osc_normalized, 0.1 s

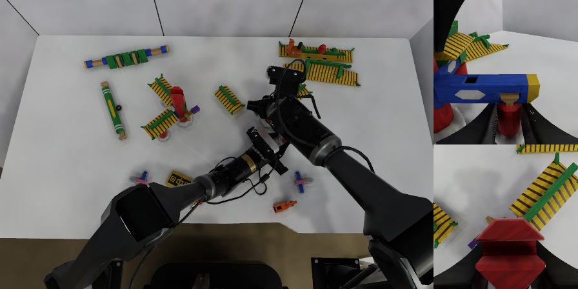R 415 -148 110, 49 -11 -86, -19 -98 1, 30. L 356 -187 41, 57 -80 -20, -81 -58 1, 22. Camera 121 4 750, 29 0 -96, 0 -100 0

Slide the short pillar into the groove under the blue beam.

[-0.003, 0.001, 0.001, -0.008, 0.001, 0.001, 1.00, 0.007, 0.004, 0.007, -0.008, -0.002, 0.007, 1.00]
